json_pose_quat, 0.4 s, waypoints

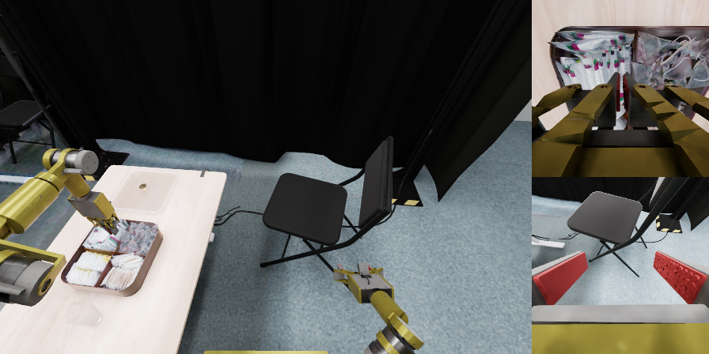R 430 -291 58, 71 -1 -70, 2 -100 4, 83. L 547 555 90, 0 1 -100, -13 -99 -1, 4. Base. Camera 60 -2 890, 69 0 -73, 0 -100 0
{"right": {"position": [0.430, -0.291, 0.058], "rotation": [0.015, 0.923, 0.017, 0.385], "gripper": 0.083}, "left": {"position": [0.547, 0.555, 0.090], "rotation": [0.004, -0.998, 0.065, 0.002], "gripper": 0.004}, "base": [0.000, 0.000, 0.000]}

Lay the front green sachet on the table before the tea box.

{"left": {"position": [0.550, 0.548, 0.162], "rotation": [-0.004, -0.999, 0.034, -0.010], "gripper": 0.000}}
